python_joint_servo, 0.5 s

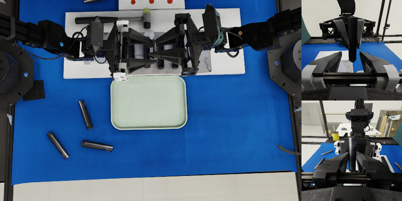R joints -3 0 50 -10 -49 7, -3 -8 218, -8 100 -2, 100 8 -1, 15. L joints 4 9 50 10 -60 -6, 1 1 184, -7 -100 1, -100 7 0, 41. Camera -268 10 925, 19 -1 -98, -4 -100 0
right.servo_j([-0.051, 0.000, 0.866, -0.172, -0.860, 0.124])
right.gripper.move(0.015)
left.servo_j([0.068, 0.159, 0.872, 0.178, -1.053, -0.101])
left.gripper.move(0.041)

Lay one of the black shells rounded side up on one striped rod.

right.servo_j([-0.061, -0.024, 0.894, -0.178, -0.853, 0.135])
right.gripper.move(0.008)
left.servo_j([0.078, 0.151, 0.910, 0.183, -1.066, -0.097])
left.gripper.move(0.042)
